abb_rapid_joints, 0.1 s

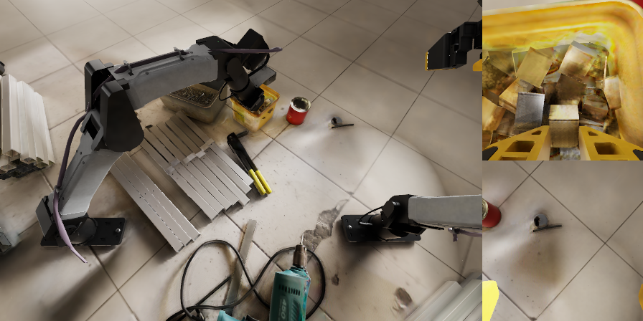R joints -13 76 99 -84 -5 -10, 267 -448 317, 49 -2 -87, -3 -100 1, 94. L joints -50 144 137 -53 1 -1, 390 -63 90, 32 -38 -87, -76 -65 1, 18. Camera -77 -4 552, 47 -2 -88, -1 -100 2
T_ROB_R: MoveAbsJ [-12.8,75.5,98.7,-84.5,-4.6,-10.2], vmax, fine, tool0;
T_ROB_R: g_MoveTo 94.0;
T_ROB_L: MoveAbsJ [-49.7,144.4,136.7,-52.7,0.7,-1.0], vmax, fine, tool0;
T_ROB_L: g_MoveTo 17.6;

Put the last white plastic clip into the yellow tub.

T_ROB_L: MoveAbsJ [-49.3,144.2,139.1,-52.9,0.3,-0.3], vmax, fine, tool0;
T_ROB_L: g_MoveTo 12.7;
